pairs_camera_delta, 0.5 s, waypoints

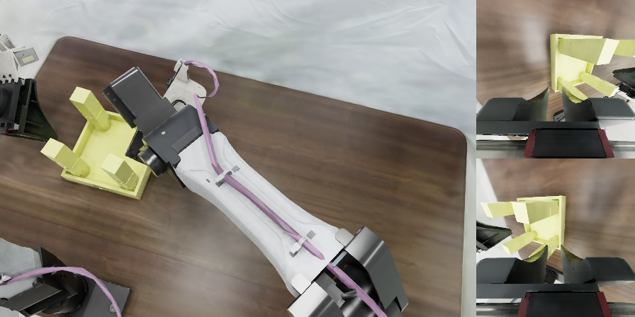R -166 -10 623, -33 -10 94, 85 40 34, 28. L -370 -47 661, 50 14 85, 86 4 -51, 28. Camera 683, 0 -37 -93

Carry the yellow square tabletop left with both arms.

R: position x=+10 y=+9 z=+0 rotation rx=+0.0 ry=+2.9 rz=-1.7 grip=+1 | L: position x=-2 y=-11 z=-13 rotation rx=+2.4 ry=-1.3 rz=+0.8 grip=-1
